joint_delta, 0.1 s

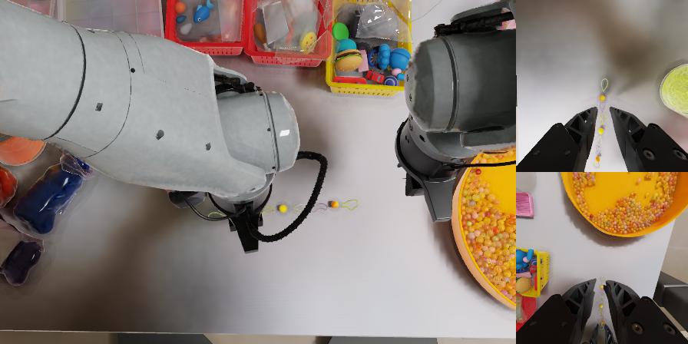R joints 43 -61 -70 -125 -105 -32 -19, 302 -172 120, 0 -1 -100, -100 2 0, 18. L joints -18 -85 52 -105 79 -39 -2, 302 19 31, 0 0 -100, 100 8 0, 18. Camera 102 19 827, 29 -3 -96, -9 -100 0

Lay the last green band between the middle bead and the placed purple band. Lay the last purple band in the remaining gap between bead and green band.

R506503494499491505494501 L453525516460518510526499
